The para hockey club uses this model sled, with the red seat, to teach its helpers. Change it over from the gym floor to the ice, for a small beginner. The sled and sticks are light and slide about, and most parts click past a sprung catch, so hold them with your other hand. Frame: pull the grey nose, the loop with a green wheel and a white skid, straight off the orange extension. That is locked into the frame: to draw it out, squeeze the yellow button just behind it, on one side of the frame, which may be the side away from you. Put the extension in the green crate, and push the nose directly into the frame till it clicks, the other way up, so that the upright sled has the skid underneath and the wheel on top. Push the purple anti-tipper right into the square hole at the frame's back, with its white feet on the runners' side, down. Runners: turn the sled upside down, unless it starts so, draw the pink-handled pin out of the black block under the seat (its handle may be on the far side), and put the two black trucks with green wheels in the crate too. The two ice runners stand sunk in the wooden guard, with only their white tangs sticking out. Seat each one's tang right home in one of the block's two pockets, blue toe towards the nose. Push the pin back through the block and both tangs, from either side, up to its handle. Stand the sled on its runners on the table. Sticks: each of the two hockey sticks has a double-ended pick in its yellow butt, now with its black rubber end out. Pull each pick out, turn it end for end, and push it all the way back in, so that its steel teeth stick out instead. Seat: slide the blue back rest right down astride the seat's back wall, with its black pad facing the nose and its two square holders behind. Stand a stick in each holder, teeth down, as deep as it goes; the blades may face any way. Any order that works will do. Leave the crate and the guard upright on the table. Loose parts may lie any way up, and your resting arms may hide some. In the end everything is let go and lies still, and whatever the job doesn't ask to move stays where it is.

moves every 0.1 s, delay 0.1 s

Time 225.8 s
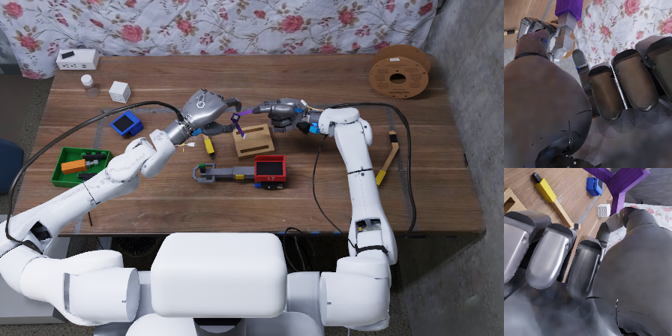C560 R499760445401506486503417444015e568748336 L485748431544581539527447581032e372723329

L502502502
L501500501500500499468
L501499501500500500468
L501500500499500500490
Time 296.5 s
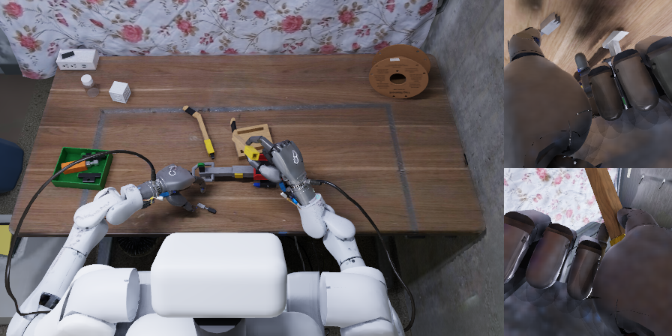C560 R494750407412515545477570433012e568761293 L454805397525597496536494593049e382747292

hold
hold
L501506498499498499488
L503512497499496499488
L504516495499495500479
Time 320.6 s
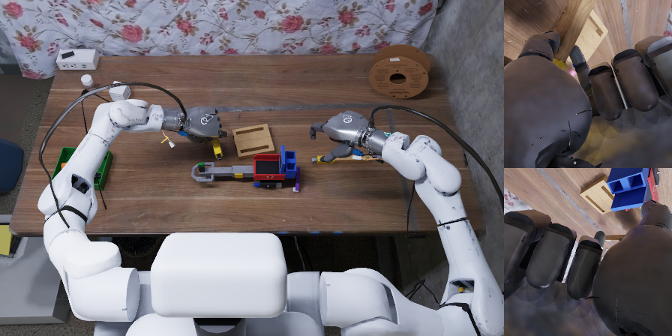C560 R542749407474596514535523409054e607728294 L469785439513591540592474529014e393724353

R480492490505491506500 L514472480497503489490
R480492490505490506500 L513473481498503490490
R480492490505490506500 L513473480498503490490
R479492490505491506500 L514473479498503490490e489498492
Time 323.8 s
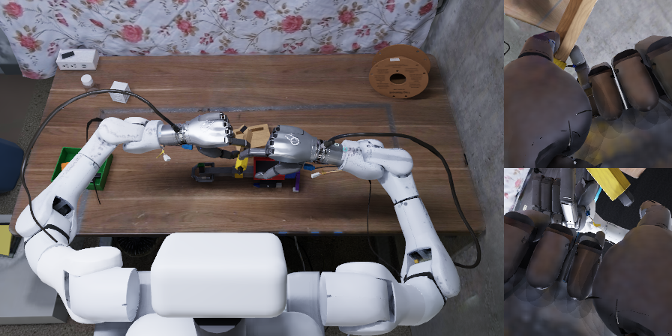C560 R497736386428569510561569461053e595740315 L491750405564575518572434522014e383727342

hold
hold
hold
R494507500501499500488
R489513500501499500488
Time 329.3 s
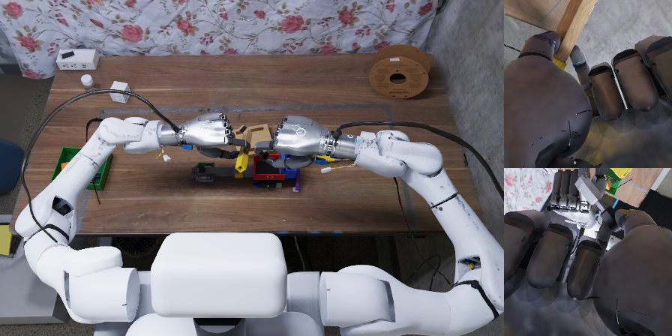C560 R506721384450584519568552448008e612714303 L491750405564575518572434522014e383727342

R527498518499508491494e500499498
R527498517499508491494e499504501
R528495519499509491494
R526495518499508492494
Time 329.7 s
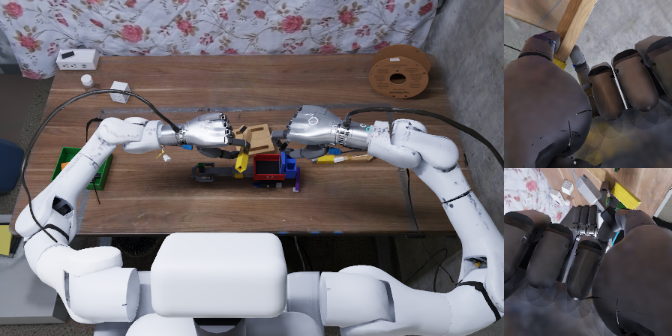C560 R518721392465591523567541438008e613712303 L491750405564575518572434522014e383727342

R527497517499508491494e500498505
R529499519498509490494e499501508
R524494518499508492494
R525496517499508491494
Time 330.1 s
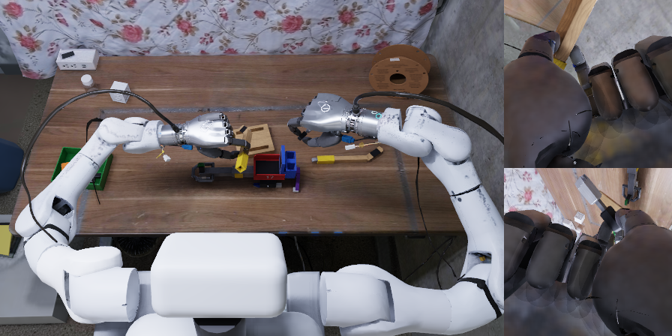C560 R529721399481595524564530430008e613709305 L491750405564575518572434522014e383727342

R529499518498508490494e500495510
R526498517499507491494e498502513
R523501517499507492494
R526507518498508491494
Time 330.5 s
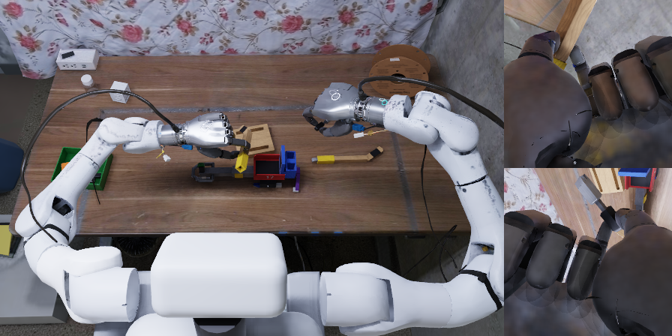C560 R540721405497597523560520423008e613707309 L491750405564575518572434522014e383727342

R527510517498508491494e498502510
R522518514499507492494e495519511
R515525512499505495494
R514530510499505495494
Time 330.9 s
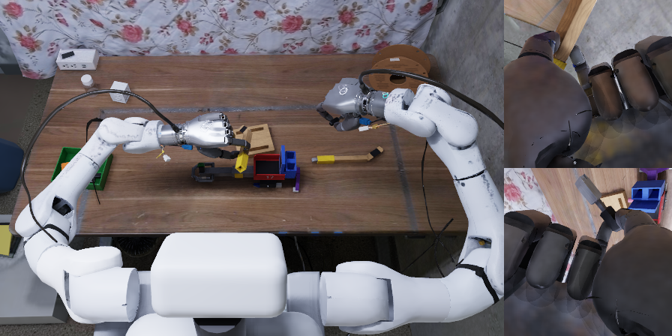C560 R549728412511597520554512416008e613709311 L491750405564575518572434522014e383727342

R509519506499503497494
R503522501499501499494e495519501
R503530502499501499494e493525498
R503538501
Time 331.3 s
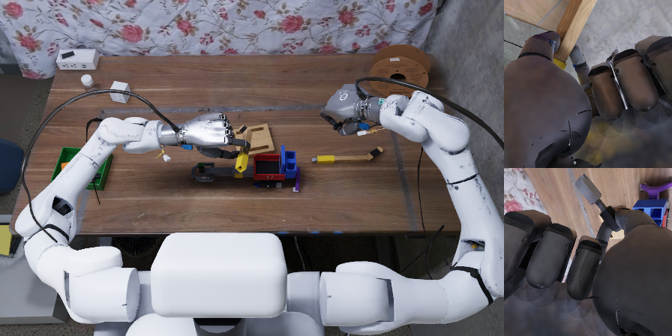C560 R553739414516597519551509414008e611714311 L491750405564575518572434522014e383727342

R502524500
R501525499499501499494
R501531501
R500539499
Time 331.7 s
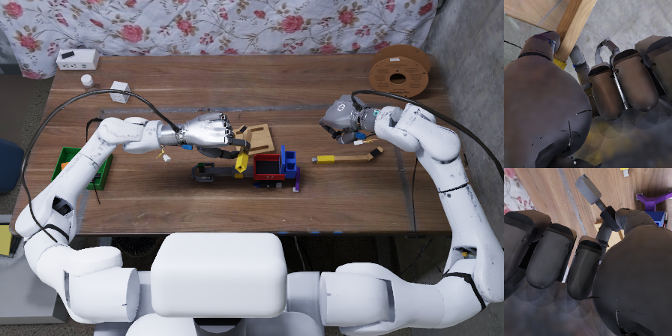C560 R554750415517597519550508414008e609720309 L491750405564575518572434522014e383727342

R500526498
R501526498
R501531501
R502539499499501499494
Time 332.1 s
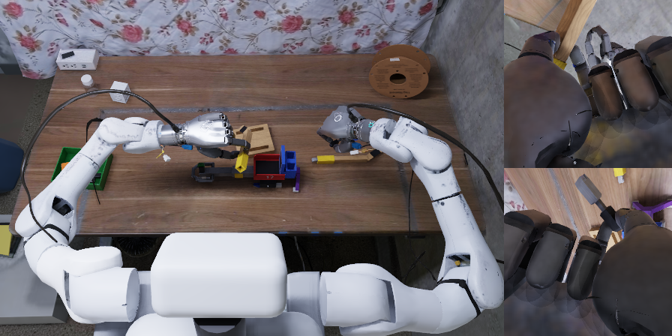C560 R554761415517597519550508414008e608725306 L491750405564575518572434522014e383727342

R500526498
R500526498
R502531501
R502540498
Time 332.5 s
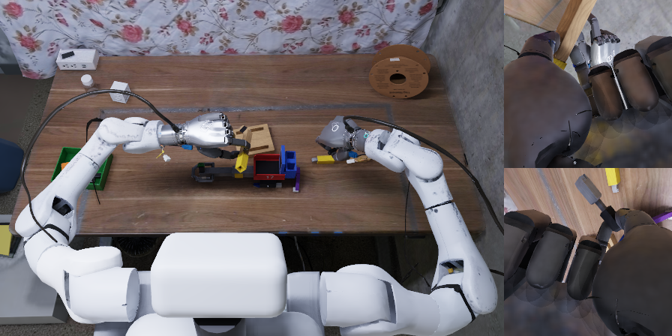C560 R555773416518596519550508414008e606729304 L491750405564575518572434522014e383727342

R500526498
R500526498
R501532500500501499494
R501541497
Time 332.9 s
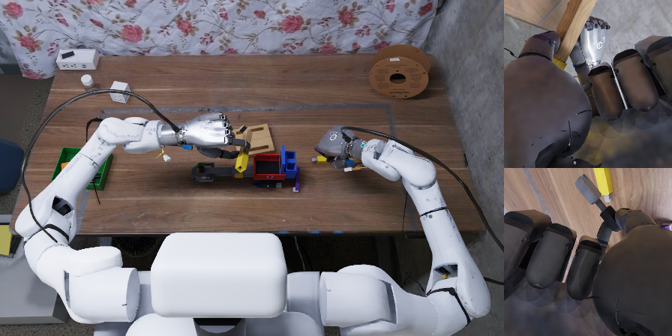C560 R556785416519596519549507413008e604733303 L491750405564575518572434522014e383727342

R499526497
R501525499
R501531501
R501538498498501500494
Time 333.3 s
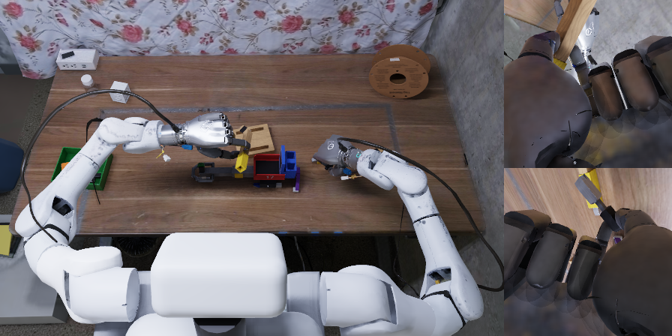C560 R556796416520596519549507413008e601736302 L491750405564575518572434522014e383727342

R499524498
R500519499
R500518501
R501521499
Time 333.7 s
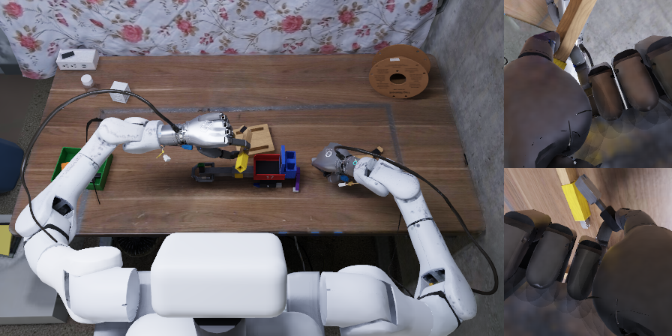C560 R556805416520596518549506413008e599739302 L491750405564575518572434522014e383727342

R499512499
R500509500
R500510501
R500512499
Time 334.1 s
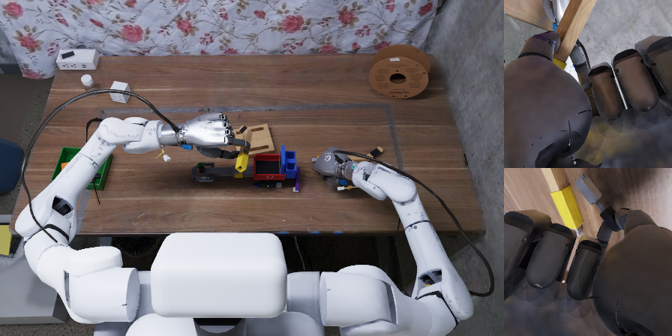C560 R556810416520596518549506413008e598740302 L491750405564575518572434522014e383727342

R499509499
R499508500
R499508500
R500507500
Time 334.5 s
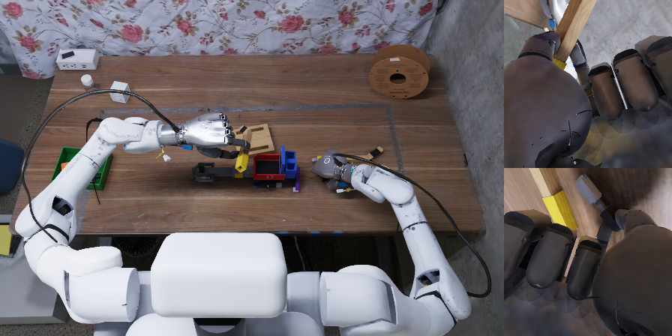C560 R556813416520596518549506413008e598741302 L491750405564575518572434522014e383727342

R500503500500500500516
R500499500500500500516
R499499500500500500511
hold
